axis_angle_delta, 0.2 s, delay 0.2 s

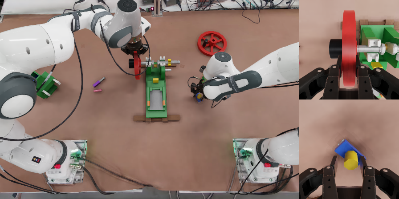R 312 -234 35, -18 9 -98, -44 -90 -1, 42. L 493 119 211, 6 0 -100, 0 -100 0, 23. Camera -47 30 1042, 33 2 -94, -1 -100 -3

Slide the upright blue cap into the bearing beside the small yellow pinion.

right position: -0.1 -0.4 0.0; rotation: -0.72 -0.02 0.69 0.8; gripper: 0.0
left position: 0.0 0.0 0.0; rotation: 0.55 -0.46 0.70 0.1; gripper: 0.0
